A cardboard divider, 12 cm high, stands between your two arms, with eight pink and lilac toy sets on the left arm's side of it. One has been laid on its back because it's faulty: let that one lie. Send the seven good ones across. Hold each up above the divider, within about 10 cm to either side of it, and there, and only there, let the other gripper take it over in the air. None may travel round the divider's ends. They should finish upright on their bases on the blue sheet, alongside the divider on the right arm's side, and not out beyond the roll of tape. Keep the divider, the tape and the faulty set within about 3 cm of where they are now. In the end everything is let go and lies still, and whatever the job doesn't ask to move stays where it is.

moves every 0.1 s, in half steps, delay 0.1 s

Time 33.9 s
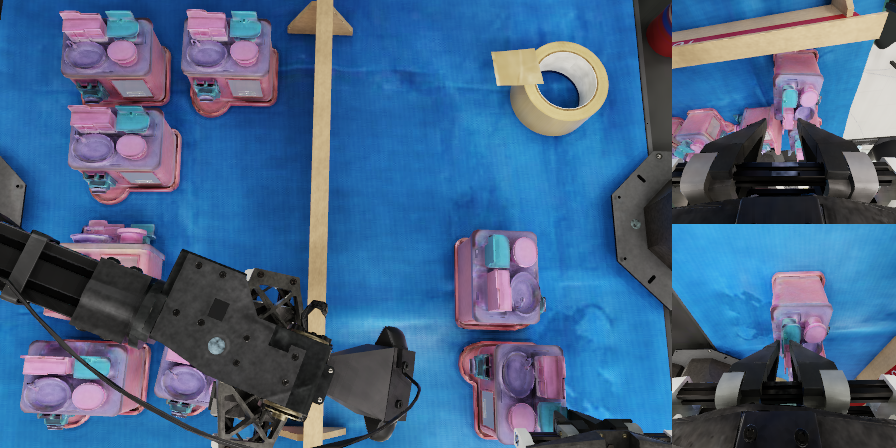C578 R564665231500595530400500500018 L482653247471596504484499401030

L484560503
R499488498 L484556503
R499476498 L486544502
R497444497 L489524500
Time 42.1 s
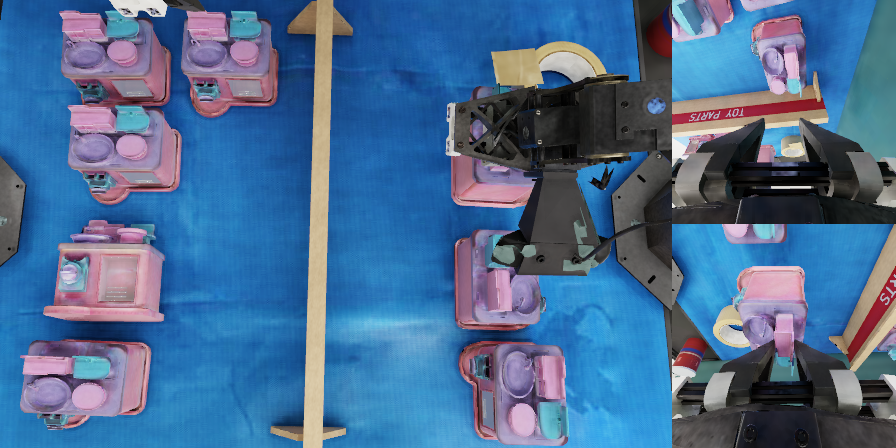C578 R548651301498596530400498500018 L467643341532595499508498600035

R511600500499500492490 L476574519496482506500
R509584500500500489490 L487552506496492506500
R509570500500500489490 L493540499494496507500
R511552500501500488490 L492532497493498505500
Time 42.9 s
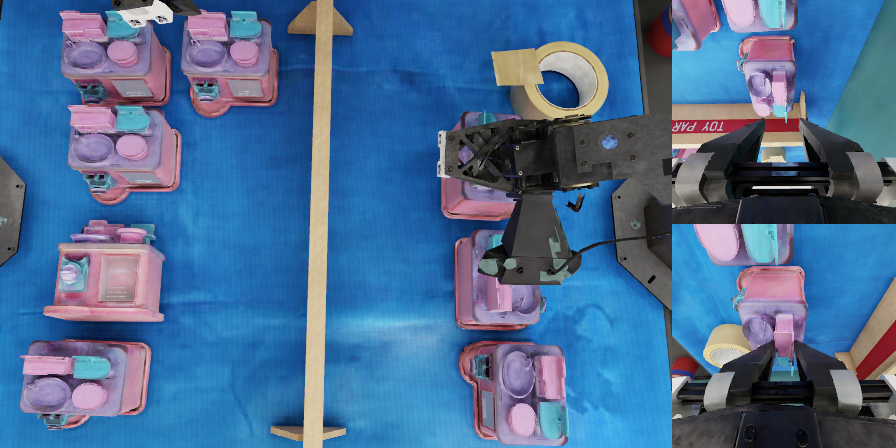C578 R548663301497595530400497500018 L465651344531595501500499600035

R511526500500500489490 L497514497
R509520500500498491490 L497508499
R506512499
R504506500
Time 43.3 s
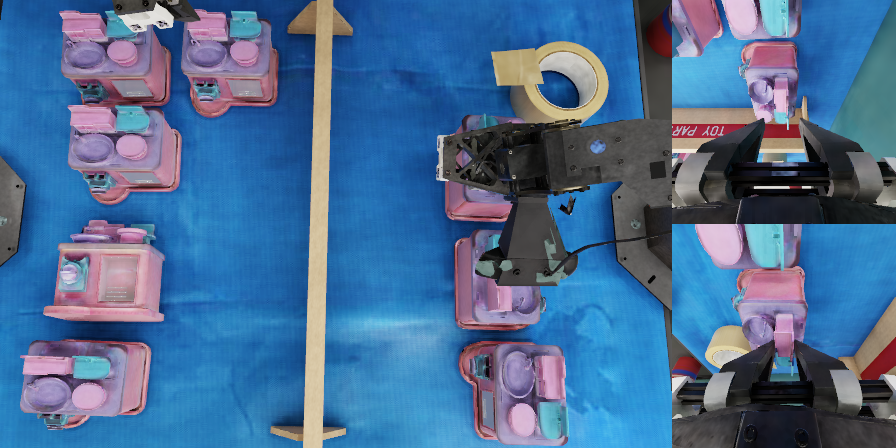C578 R549666301501596530400501501018 L464652344530595500500500600035

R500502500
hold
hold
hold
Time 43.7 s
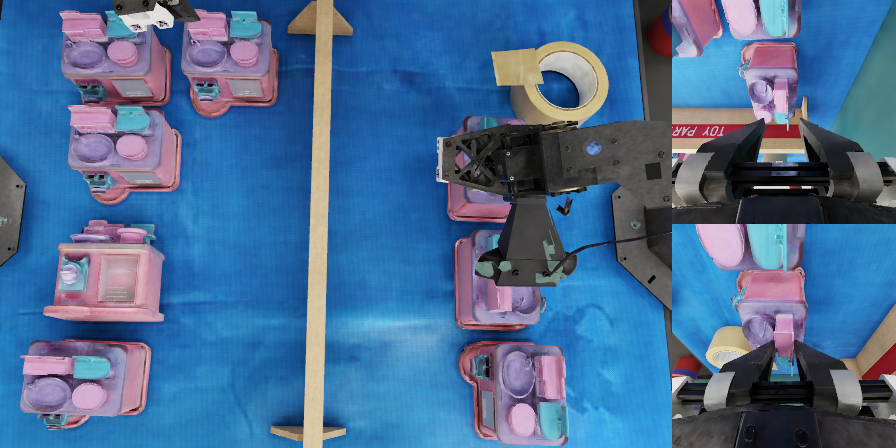C578 R550666301501595530400501500019 L465653344530595500500500600035

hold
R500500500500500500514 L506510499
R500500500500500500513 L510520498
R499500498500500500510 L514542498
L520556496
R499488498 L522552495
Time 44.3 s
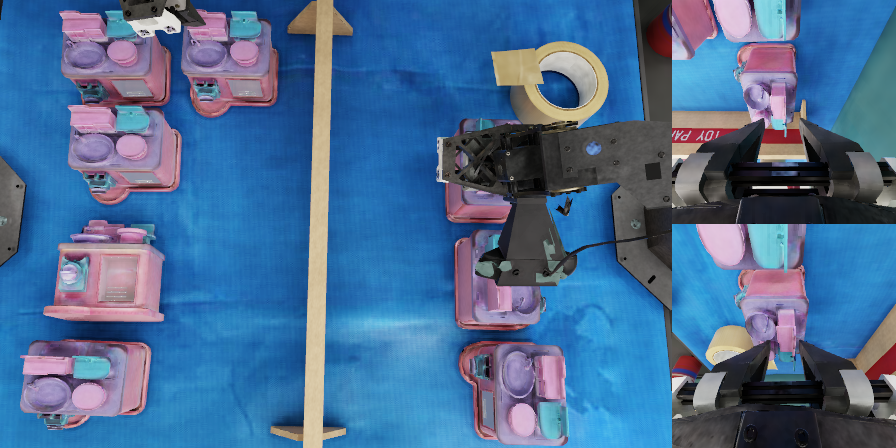C578 R550666302501595530400501500030 L466659345530595501499500600035

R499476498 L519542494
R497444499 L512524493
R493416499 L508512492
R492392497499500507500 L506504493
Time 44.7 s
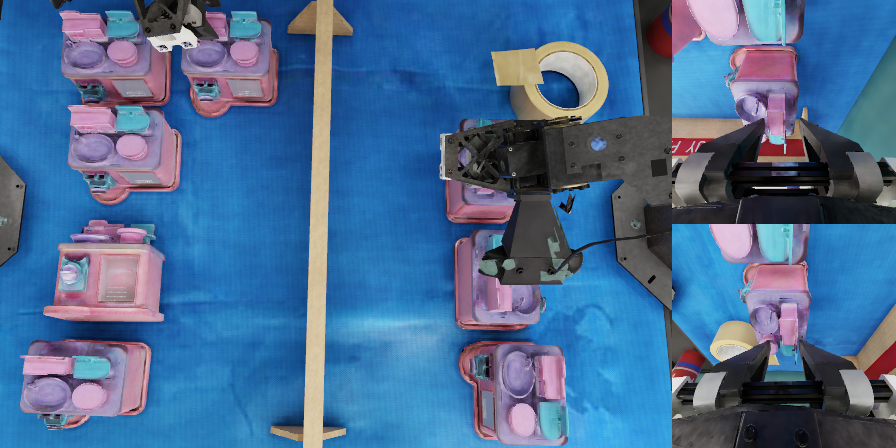C578 R550658302503595530400504500030 L468664345530595500499500600035

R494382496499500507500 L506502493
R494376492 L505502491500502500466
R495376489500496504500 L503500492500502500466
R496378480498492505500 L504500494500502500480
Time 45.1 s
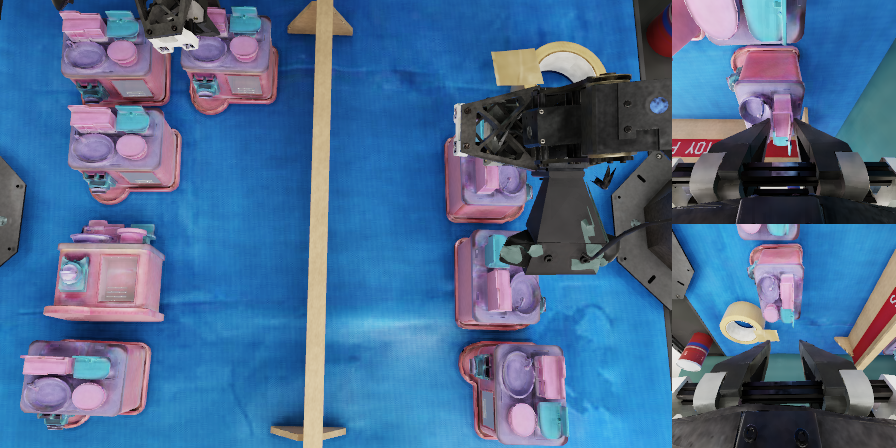C578 R549638301503595530400503499030 L468665345531595500499500600018

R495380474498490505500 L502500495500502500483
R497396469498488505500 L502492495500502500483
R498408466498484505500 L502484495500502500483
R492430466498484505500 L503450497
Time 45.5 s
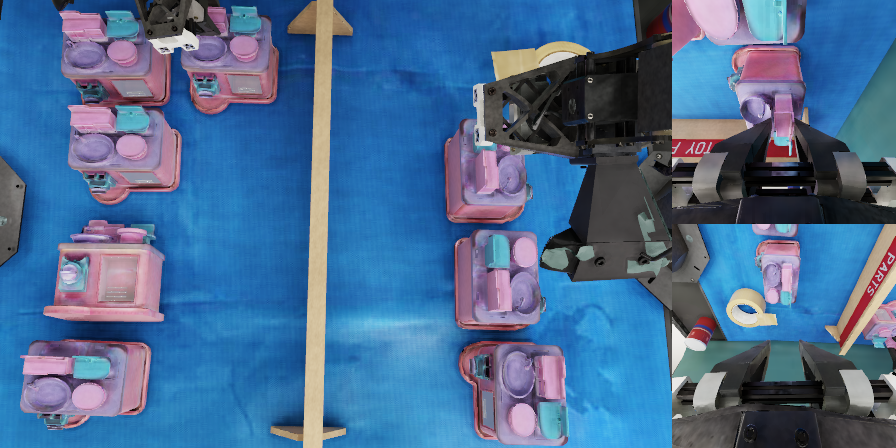C578 R549624297501595530400503492030 L468665344530595500499500600018

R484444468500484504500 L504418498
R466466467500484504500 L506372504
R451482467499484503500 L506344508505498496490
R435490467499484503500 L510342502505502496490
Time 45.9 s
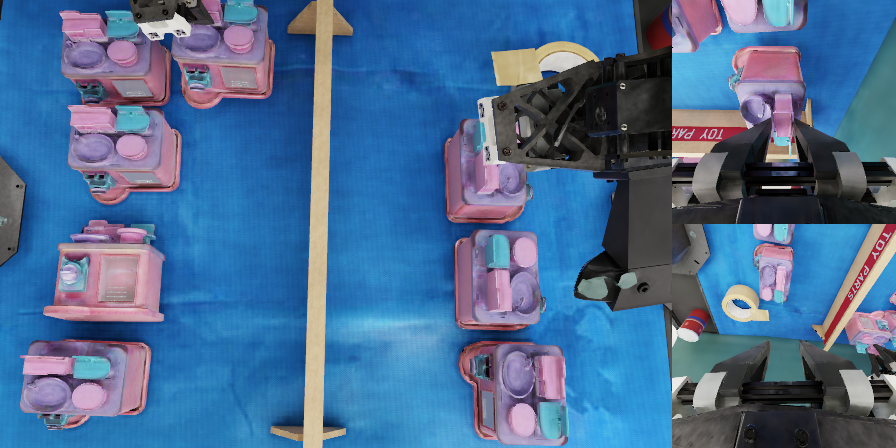C578 R544617292497595530402502483030 L468650343528596498500502600018

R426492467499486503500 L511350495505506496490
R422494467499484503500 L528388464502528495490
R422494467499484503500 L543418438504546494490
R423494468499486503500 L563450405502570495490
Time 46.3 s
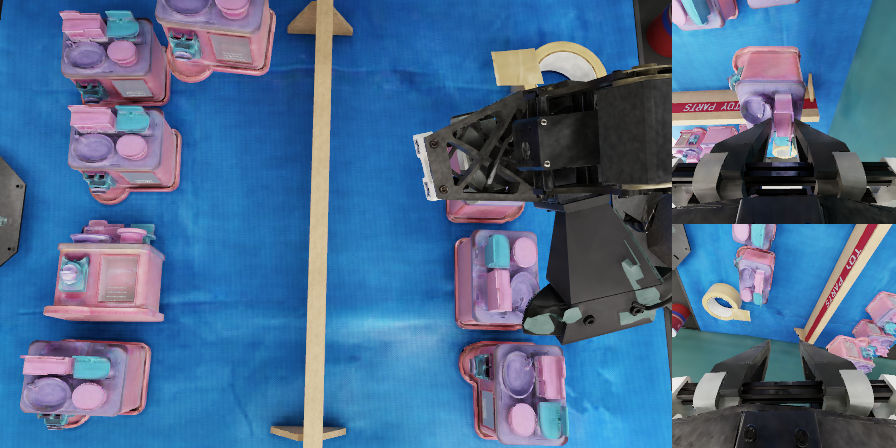C578 R532618287495595529404503474030 L471631338528596495515501599018

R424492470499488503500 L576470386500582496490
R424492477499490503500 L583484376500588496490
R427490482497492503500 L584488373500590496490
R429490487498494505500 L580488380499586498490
